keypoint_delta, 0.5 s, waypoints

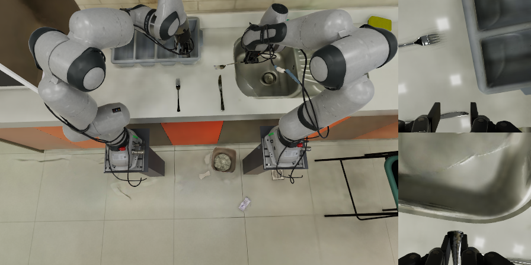R 240 1107 699, -19 98 -5, 23 0 -97, 17. L -63 1025 699, 17 98 -3, 17 1 99, 40. Camera 1241, -1 96 26, 100 1 0

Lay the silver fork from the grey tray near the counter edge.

R422500506504501493490501524 L549533505509494514532495503
